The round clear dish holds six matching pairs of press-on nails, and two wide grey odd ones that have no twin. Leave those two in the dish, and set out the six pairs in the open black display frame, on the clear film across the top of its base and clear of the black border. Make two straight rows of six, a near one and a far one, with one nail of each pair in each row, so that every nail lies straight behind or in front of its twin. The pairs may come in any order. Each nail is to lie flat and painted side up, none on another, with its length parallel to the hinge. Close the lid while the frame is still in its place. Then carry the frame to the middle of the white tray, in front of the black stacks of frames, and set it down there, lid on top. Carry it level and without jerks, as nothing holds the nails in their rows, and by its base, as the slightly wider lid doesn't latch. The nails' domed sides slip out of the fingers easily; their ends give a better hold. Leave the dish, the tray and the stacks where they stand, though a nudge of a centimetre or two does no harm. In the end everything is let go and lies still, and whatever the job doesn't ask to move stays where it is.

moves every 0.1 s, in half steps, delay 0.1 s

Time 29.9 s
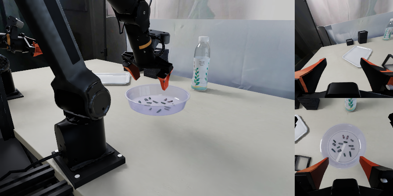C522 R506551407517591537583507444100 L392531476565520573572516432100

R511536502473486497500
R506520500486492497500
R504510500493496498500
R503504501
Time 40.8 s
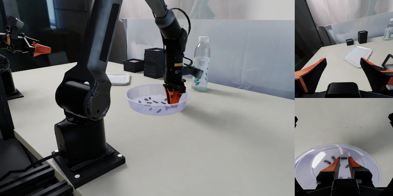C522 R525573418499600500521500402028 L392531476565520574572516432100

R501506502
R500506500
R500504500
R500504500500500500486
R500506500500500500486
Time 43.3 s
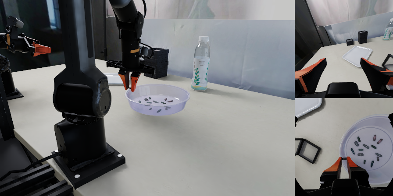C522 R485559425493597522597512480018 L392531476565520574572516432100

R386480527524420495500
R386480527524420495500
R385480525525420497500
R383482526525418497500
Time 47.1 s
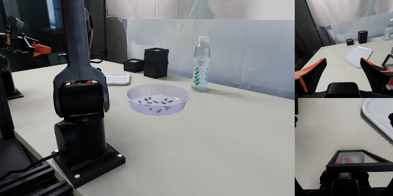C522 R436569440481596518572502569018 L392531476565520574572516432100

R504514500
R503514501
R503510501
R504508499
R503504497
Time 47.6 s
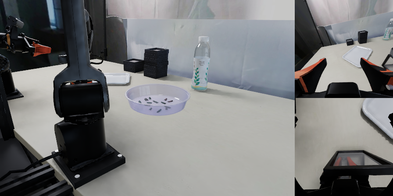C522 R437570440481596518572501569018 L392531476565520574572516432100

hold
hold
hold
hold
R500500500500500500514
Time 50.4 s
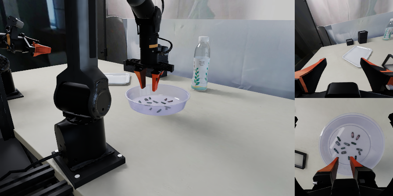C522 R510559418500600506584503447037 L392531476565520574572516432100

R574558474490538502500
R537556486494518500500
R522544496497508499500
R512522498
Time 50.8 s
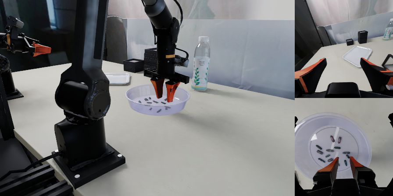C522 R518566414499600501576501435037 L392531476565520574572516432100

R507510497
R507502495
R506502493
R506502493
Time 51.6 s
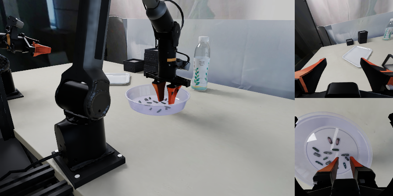C522 R519568414500600500575500434037 L392531476565520574572516432100

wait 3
R501508502
R503518501502502499500
R503522501
R501524502
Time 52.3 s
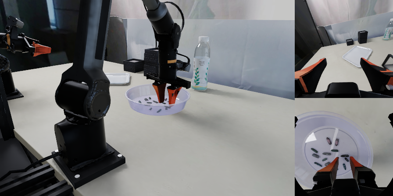C522 R519570414500600500574500433037 L392531476565520574572516432100

R501518502
R500516500
R500512500
R500510500
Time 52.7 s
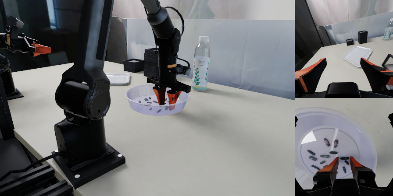C522 R519573414500600501574500433037 L392531476565520574572516432100

R498506501
R498506501
R498506501
R498506501
R498506501
R498506501
R498506501
R498506501
R498506501500500500485
R498506501500500500485
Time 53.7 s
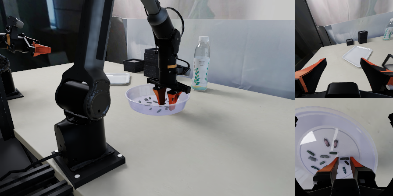C522 R520573414500600501574500433034 L392531476565520574572516432100

R498506501500500500492
R496506500
R496506500
R496506500
R495492498499500503507
R493478498
R489448500501488502500
R484418502503474501500
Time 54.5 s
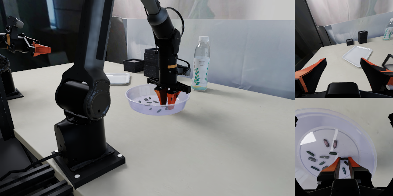C522 R520573414501600501574500433026 L392531476565520574572516432100

R452402510506450500500
R420402516509432501500
R384432521509422501500
R362462519510418503500
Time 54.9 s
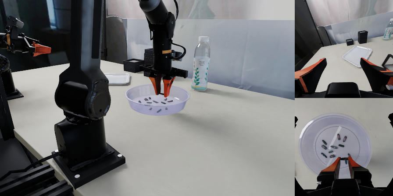C522 R513560416501600505589501454026 L392531476565520574572516432100

R353482518510418503500
R353488520510418503500
R358486527513418501500
R359484529515418501500
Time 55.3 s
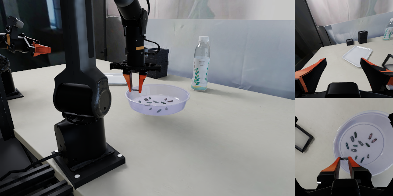C522 R486559419496600507600504504026 L392531476565520574572516432100

R359484529515420501500
R356484527515420501500
R360496532515420501500
R364508537516420502500
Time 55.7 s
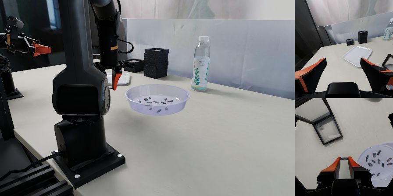C522 R466559423492599510590503543026 L392531476565520574572516432100

R389526545511442502500
R412536549508466503500
R440530540505486502500
R459520533505494502500
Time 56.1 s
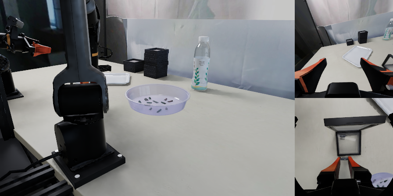C522 R448565428489599511573501568026 L392531476565520574572516432100

R476504522
R484494515
R489488511
R491486510
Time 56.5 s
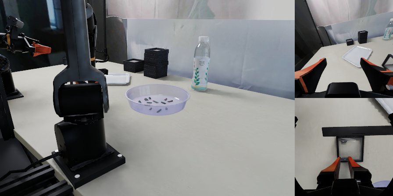C522 R446568430489599511572500570026 L392531476565520574572516432100

R491486510
R491486510
R492488507
R494492502
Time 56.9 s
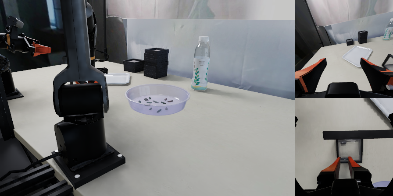C522 R445568431488599512572500570026 L392531476565520574572516432100

R497494499
R499496498
hold
hold
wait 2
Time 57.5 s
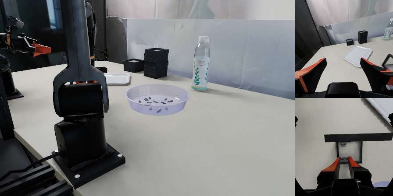C522 R445567432488598513572500569026 L392531476565520574572516432100

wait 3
R504502494491500493500
R510502488483502485500
R513510484479502480500
R518520480479500478500
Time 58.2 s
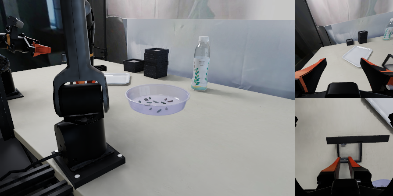C522 R445566432490599510573500569026 L392531476565520574572516432100

R516524485485498484500
R511524489490498491500
R507524495494498496500
R505524496
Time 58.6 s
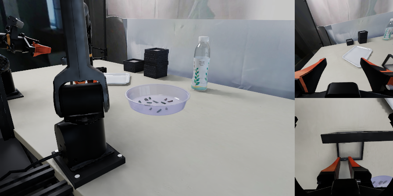C522 R446568430497600503573500568026 L392531476565520574572516432100

R504522499
R504520499
R504518499
R504516499
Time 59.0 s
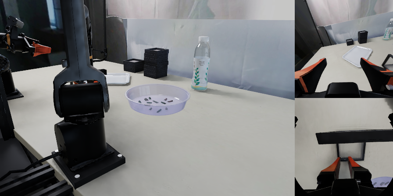C522 R446569429498600501573501568026 L392531476565520574572516432100

R504514499
R504512499
R504512499
R504512499
R504512499
R504508499
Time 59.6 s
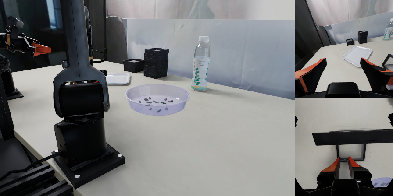C522 R446570429498600501573501568026 L392531476565520574572516432100

R504504499
hold
hold
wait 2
R500500500500500500514
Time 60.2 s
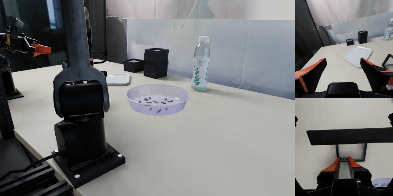C522 R447571429498600501573501569026 L392531476565520574572516432100

R500500500500500500507
hold
hold
hold
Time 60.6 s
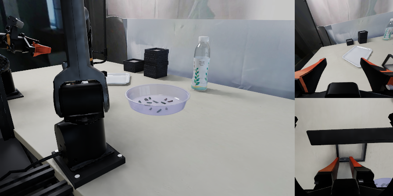C522 R447571429498600501573501569034 L392531476565520574572516432100

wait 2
R503478497
R506454493
R518432486500516500500
R527418481500532500500
R549430481500556500500
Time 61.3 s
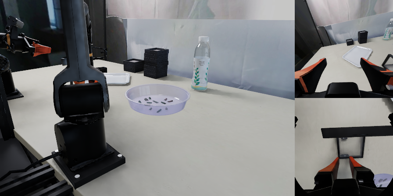C522 R448566428498600501574500567033 L392531476565520574572516432100

R563446480501570502500
R574468480499578503500
R580484474496580501500
R580492474496580501500
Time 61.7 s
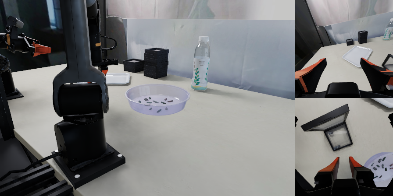C522 R458558426498600503593501536033 L392531476565520574572516432100

R580492474496580501500
R581492475498582501500
R581492475498582501500
R581492475500580500500
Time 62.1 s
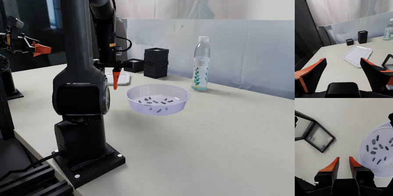C522 R471558422499600502600501492033 L392531476565520574572516432100

R579492476500580500500
R579492478501580502500
R579492478501580502500
R579492476499580503500
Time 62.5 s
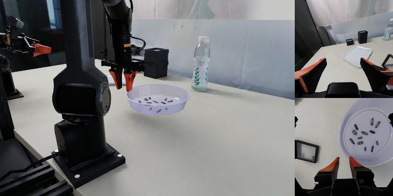C522 R485558418499600502586501449033 L392531476565520574572516432100

R577492477498580501500
R577492477498580501500
R578492481500580500500
R580494480499582503500
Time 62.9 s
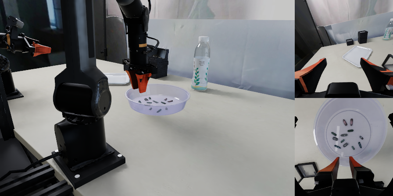C522 R499557415500600503551502414033 L392531476565520574572516432100

R579496478499582503500
R576508479497580503500
R571518479497580503500
R556538485496562501500
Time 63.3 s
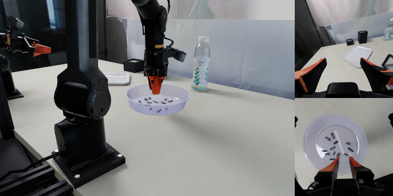C522 R512559411500600502509502400033 L392531476565520574572516432100

R545552489498544501500
R529548497502522499500
R519540499502510499500
R508524499
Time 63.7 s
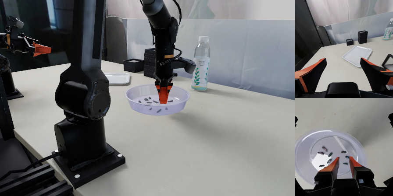C522 R516566409500600501491501400033 L392531476565520574572516432100

R506512498
R503504497
R503500497
R503500497
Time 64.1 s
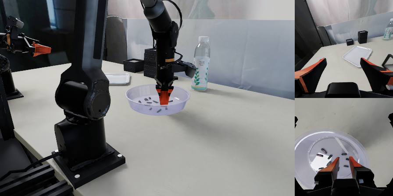C522 R517568410500600501491501400033 L392531476565520574572516432100

R502500495
hold
hold
hold
hold
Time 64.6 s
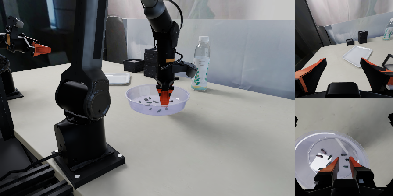C522 R517568409500600501490501400033 L392531476565520574572516432100

hold
R503510501500496500500
R506520504500492500500
R506524504500492500500
R504524505500494500500
R503520503
R503516503
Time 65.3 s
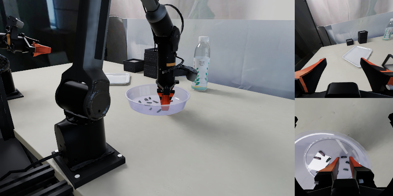C522 R518572409499600500492500400033 L392531476565520574572516432100

R501514504
R501512504
R501508504
R501506504
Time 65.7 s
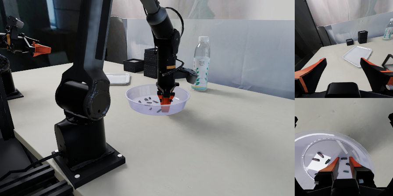C522 R518573409500600500492500400033 L392531476565520574572516432100

R501506502
R501506502
R501506502
R501506502
R501506502
R501506502
R501506502502498499481
R501506502502498499481
R501506502502498499490
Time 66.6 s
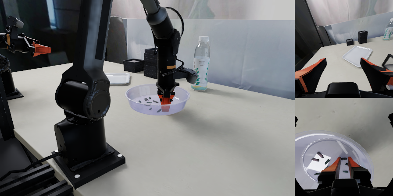C522 R518573409500600500493500400021 L392531476565520574572516432100

R499506503
R499506503
R499504503
R497492503502498499506
R497478503
R493456505504488499500
R491436504505476496500
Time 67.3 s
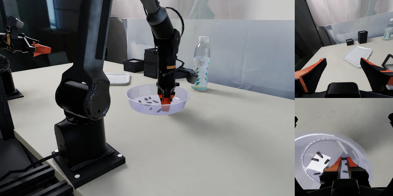C522 R518573409500600501494501400018 L392531476565520574572516432100

R478418510510452494500
R468410510512436493500
R443428520512424493500
R423448523513422495500
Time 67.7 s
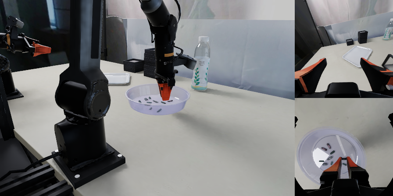C522 R516561412504600509525507404018 L392531476565520574572516432100

R412470527513422495500
R409480531515422494500
R414484538519422493500
R415486541521422492500
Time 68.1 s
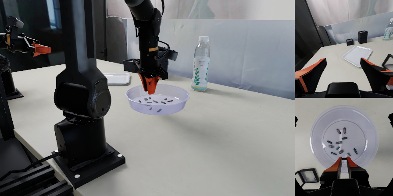C522 R503559415501599514560511421018 L392531476565520574572516432100

R415484541521422492500
R413484542521422492500
R413484540521422492500
R413484540521422492500
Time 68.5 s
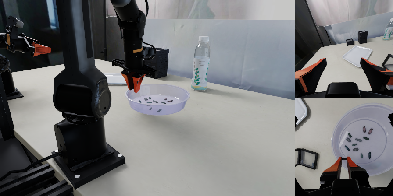C522 R488559422496597523591513461018 L392531476565520574572516432100

R413484540521422492500
R413482542521422494500
R413484540521422494500
R411486541521422494500
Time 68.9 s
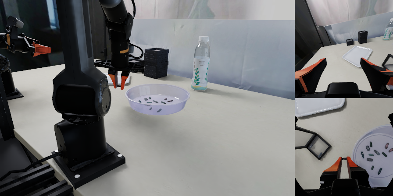C522 R474558428488595528599512505018 L392531476565520574572516432100

R411488543521422494500
R411488547521422494500
R414498550521422494500
R418508553521420494500
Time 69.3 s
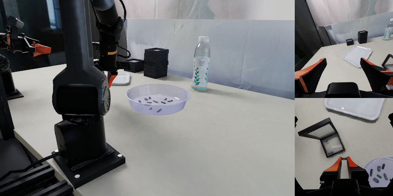C522 R461559433479593529590507543018 L392531476565520574572516432100

R427522554516444496500
R433532554512468498500
R448526544507488502500
R462516536505496502500
